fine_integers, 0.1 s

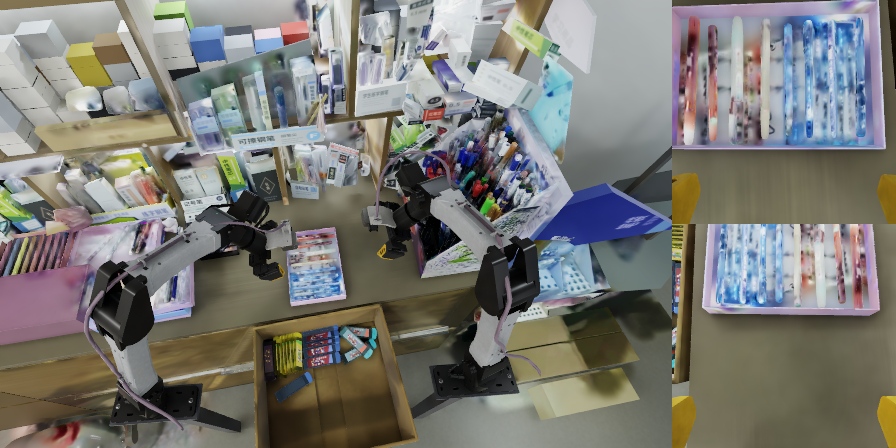R 349 -187 174, 2 57 -82, 99 7 8, 93. L 331 84 136, 6 -49 -87, -100 -6 -4, 93. Camera -144 -43 997, 55 -3 -83, -7 -100 -1
34943,-18690,17376,-17982,-19789,-6464,9343,33097,8422,13576,20000,-19022,5654,9284

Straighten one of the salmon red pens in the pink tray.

34951,-18677,17385,-17981,-19789,-6467,9361,32969,8447,16739,19500,-18822,6681,9400
